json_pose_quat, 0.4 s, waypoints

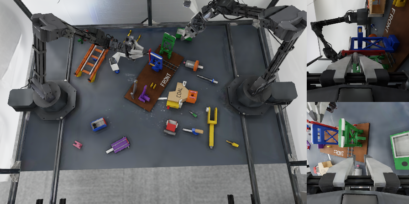R 273 -162 109, -21 64 -74, 75 -38 -54, 20. L 198 20 120, -29 -96 0, 1 -1 -100, 11. Camera -319 -13 968, 30 1 -95, -2 -100 -1
{"right": {"position": [0.273, -0.162, 0.109], "rotation": [0.353, -0.829, -0.430, -0.057], "gripper": 0.020}, "left": {"position": [0.198, 0.020, 0.120], "rotation": [0.099, -0.105, -0.698, 0.701], "gripper": 0.011}}

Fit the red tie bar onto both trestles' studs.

{"right": {"position": [0.274, -0.162, 0.109], "rotation": [0.353, -0.829, -0.430, -0.058], "gripper": 0.019}, "left": {"position": [0.205, 0.014, 0.120], "rotation": [0.140, -0.069, -0.710, 0.686], "gripper": 0.000}}
